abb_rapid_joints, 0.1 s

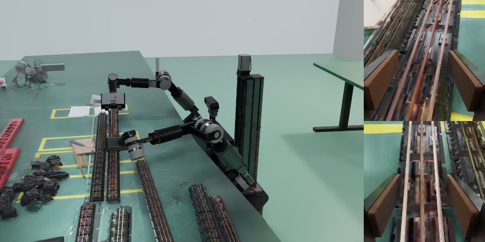R joints 49 97 76 45 63 93 -87, 638 -120 45, 7 75 -66, 100 -7 1, 39. L joints 128 -77 -75 -52 -55 -93 -76, 664 339 48, 21 -79 -57, -98 -17 -12, 43. Torso joints 0. Base. Camera 722 2122 835, -20 -92 -34, -98 21 0
T_ROB_R: MoveAbsJ [48.7,96.8,76.4,45.0,62.8,93.1,-87.0], vmax, fine, tool0;
T_ROB_R: g_MoveTo 39.2;
T_ROB_L: MoveAbsJ [128.5,-76.8,-74.6,-52.1,-54.6,-92.9,-76.4], vmax, fine, tool0;
T_ROB_L: g_MoveTo 42.6;
Set_torso [0.2];
Set_base [0.0,0.0,0.0];

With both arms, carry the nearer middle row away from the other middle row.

T_ROB_R: MoveAbsJ [49.7,96.4,76.3,45.5,62.5,93.8,-87.0], vmax, fine, tool0;
T_ROB_R: g_MoveTo 0.0;
T_ROB_L: MoveAbsJ [127.4,-77.3,-74.6,-52.8,-54.6,-92.8,-77.0], vmax, fine, tool0;
T_ROB_L: g_MoveTo 0.0;
